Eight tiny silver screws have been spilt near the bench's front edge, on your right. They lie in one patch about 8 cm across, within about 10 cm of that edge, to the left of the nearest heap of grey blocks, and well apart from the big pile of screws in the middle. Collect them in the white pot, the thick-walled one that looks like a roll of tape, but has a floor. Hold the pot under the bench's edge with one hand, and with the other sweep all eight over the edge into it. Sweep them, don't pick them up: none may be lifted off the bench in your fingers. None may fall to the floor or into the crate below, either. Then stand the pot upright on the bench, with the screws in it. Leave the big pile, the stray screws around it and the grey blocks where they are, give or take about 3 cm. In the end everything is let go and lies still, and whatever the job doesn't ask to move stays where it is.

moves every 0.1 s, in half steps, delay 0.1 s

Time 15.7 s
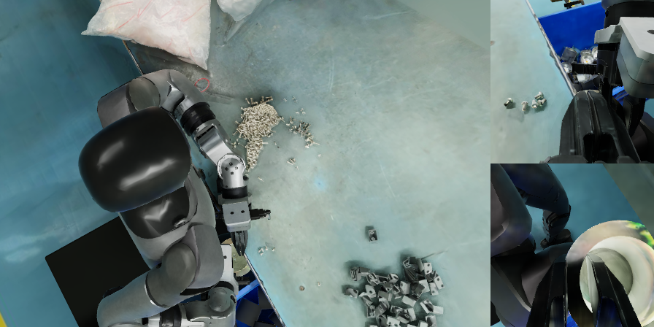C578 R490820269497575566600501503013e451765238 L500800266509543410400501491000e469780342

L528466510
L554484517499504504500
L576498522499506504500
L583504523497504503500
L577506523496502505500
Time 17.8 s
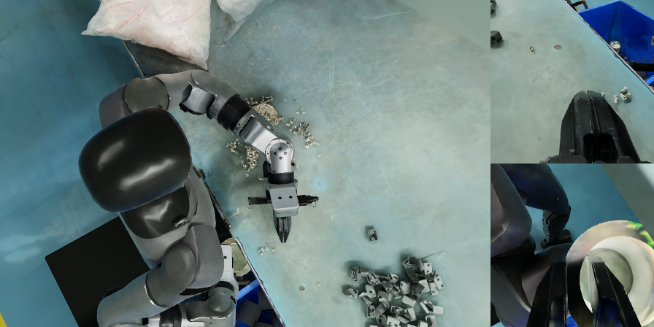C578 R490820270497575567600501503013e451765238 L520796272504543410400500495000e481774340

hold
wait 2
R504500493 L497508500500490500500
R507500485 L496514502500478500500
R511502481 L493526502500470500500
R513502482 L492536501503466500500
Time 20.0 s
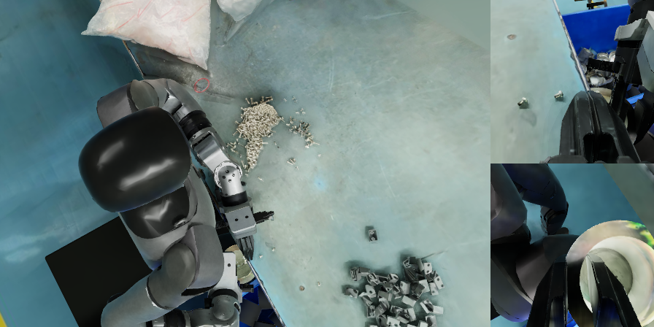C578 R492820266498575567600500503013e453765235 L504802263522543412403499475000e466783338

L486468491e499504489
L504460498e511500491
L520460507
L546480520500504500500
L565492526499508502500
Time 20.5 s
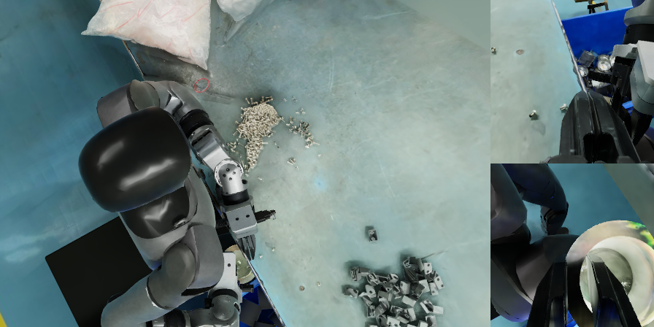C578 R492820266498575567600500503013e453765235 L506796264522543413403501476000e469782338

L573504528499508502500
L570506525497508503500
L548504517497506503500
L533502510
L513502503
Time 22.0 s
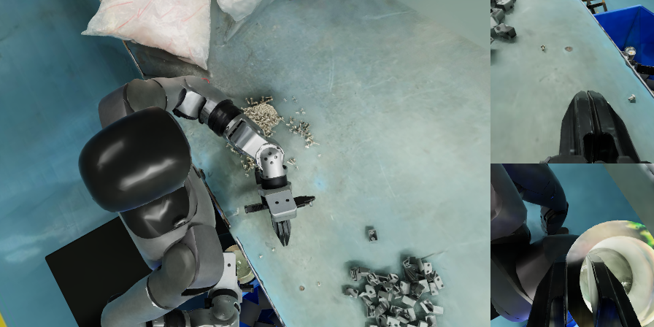C578 R492820266498575567600500503013e453765235 L521796270517543411402500481000e478776339

L494504498e537444539
L493508496e537440531
L494508498e537440521
L494510500
L499510504499496504500
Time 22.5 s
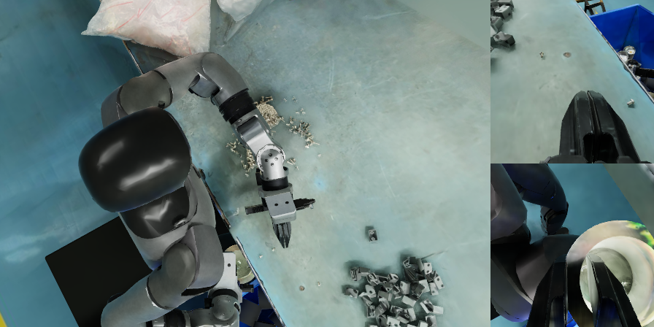C578 R492820266498575567600500503013e453765235 L521795269516543411401501483000e486765345

L503508505
L508504506
L508502506
L508502506
L508502506
L508502506
L508502506
L506502505
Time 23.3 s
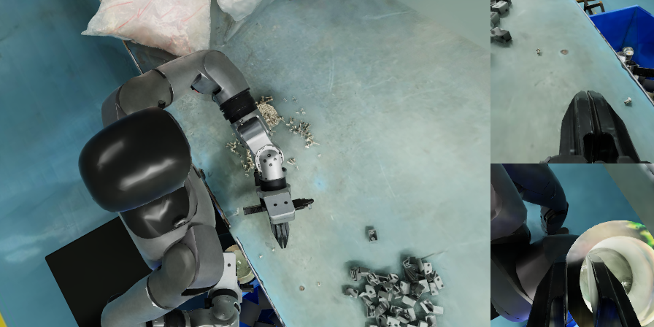C578 R492820266498575567600500503013e453765235 L520796269516543411402500482000e487764345

L503500503
hold
R504500495 L502510501500494500500
R505500491 L501518498500490500500
R508500488 L497532497500490500500
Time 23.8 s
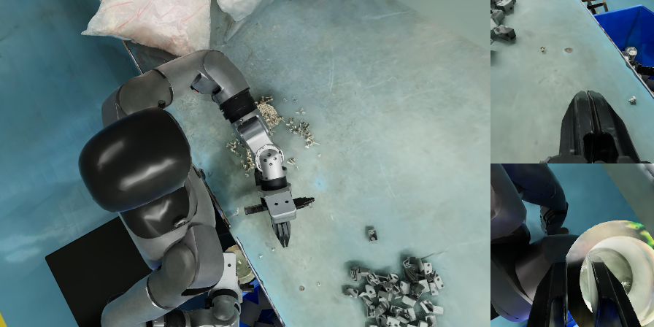C578 R493820266498574567600500503013e453765235 L521797270518543411402500480000e486764345

R506500487 L497538497501492498500
R505500491 L486530491
R502500494 L478518486
L461508475
L448504469
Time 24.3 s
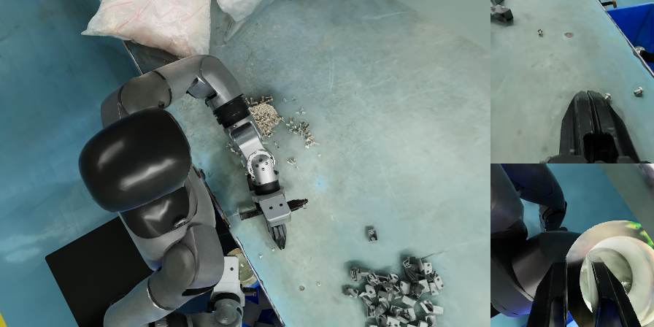C578 R494820264498574567600500503013e454765234 L519802269523543413403499474000e484768344

L443504468
L443504468
L454504474
L464504480
L473502485
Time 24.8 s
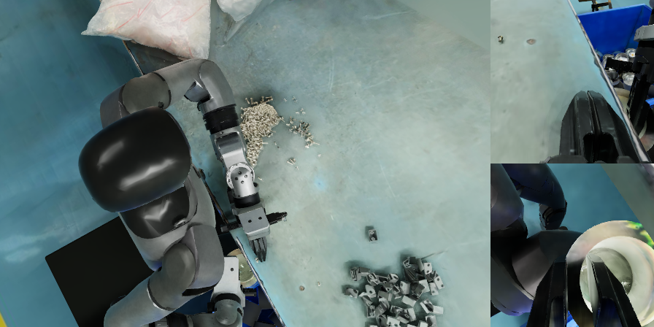C578 R494820264498574567600500503013e454765234 L511802263523542413403500474000e483770343

L475502486
L475502486
L475502486
L475502486
Re502494491 L475502486
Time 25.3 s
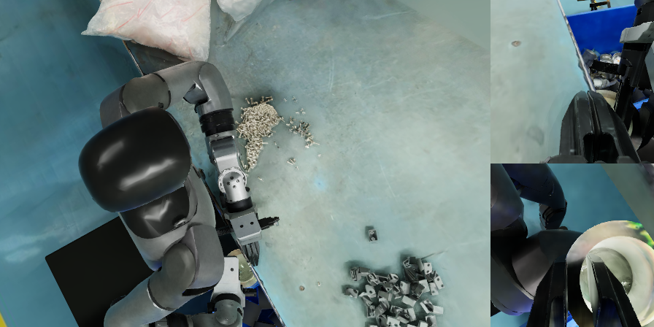C578 R494820264498575567600500503013e455765234 L507802261524543413403500474000e482771342

Re502494491 L481488489
L485476493
R496500502 L500462494
R497500500 L514454496
L542470494499498502500
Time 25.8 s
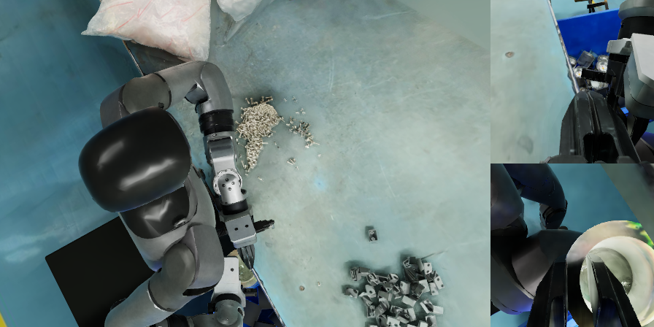C578 R494820264497575567600500504013e455765233 L505799260523543413403501475000e483771342

L561482486497496500500
L596498482497492500500
L620500481497488500500
L628500482499486502500
L625502488500486500500
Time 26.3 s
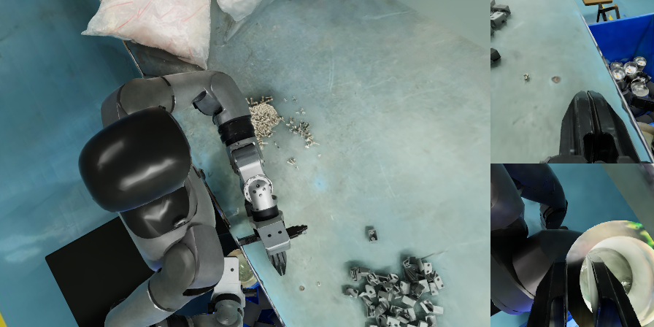C578 R494820264497575567600501503013e455765233 L522796256526543414404501471000e490767335

L606502493500488500500
L588504496500490500500
L561504499500494500500
L543504502
L520502504
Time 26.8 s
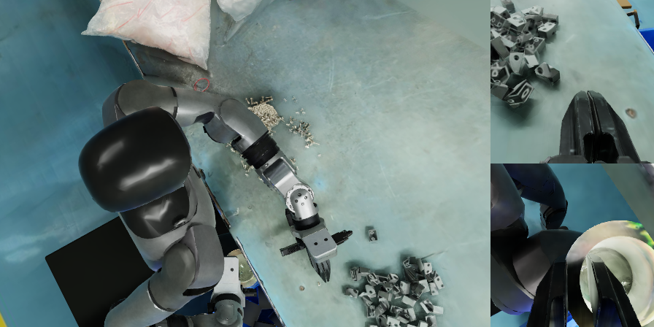C578 R494820264497575567600501503013e455765233 L541796254532543415407499464000e494764323

L507500501
hold
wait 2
R503500490 L498510496
R510500479 L498520496
R522502458 L497534495501504498500
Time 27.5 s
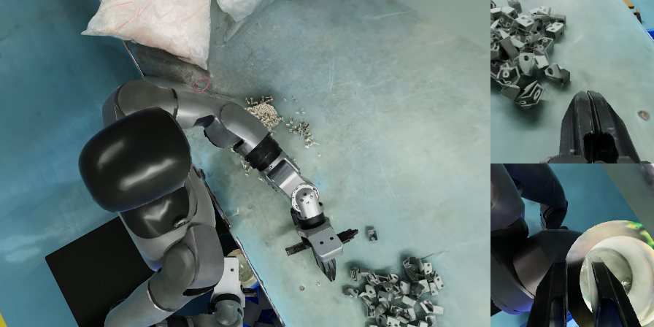C578 R494820263497575567600501503013e456764232 L543796254532542415407499464000e495764320

R534500447 L494544495
R539500439 L485534490501508498500
R539498436 L476522485501510498500
R539500436 L460512476503514500500
R537498437 L446506465503518500500
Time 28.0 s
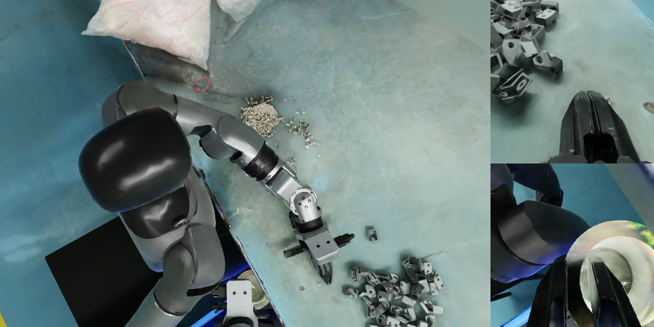C578 R500820252497575566600501504013e463764226 L541802252530542414405500467000e493766316

R530498449e542490472 L437506460502522501500
R522498461e533486476 L438508465502522501500
R512498479 L438508468502520501500
R506500492 L435506466502522501500
R508498496 L438508471503518500500
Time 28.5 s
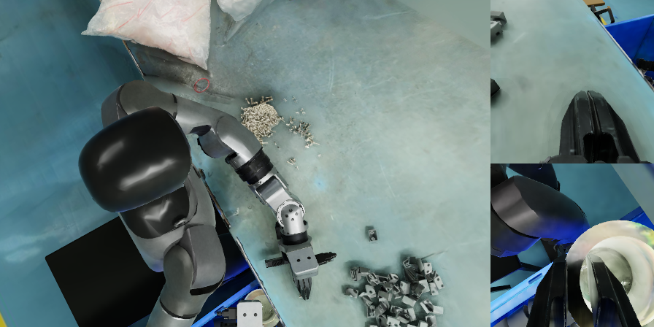C578 R504820244496575567600502503013e469763222 L530802245517541410402500482000e492767316

R508500496 L443508475503518500500
R507500495 L450504479502514501500
R508498496e508492491 L465506486502508501500
R508498496e508490491 L471504488502506501500
R505498497 L475506492
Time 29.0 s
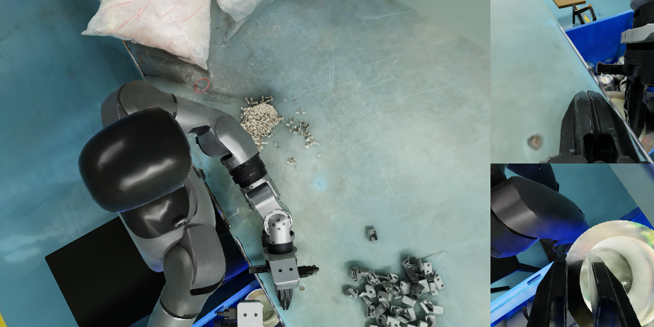C578 R505820244497574567600501503013e470763222 L521802240508542410400501491000e492768317

R503500497 L477506493502504501500
R504500495 L475504492
R505500494 L475504492500506503500
R505500494 L475502492
R505498494 L484484494
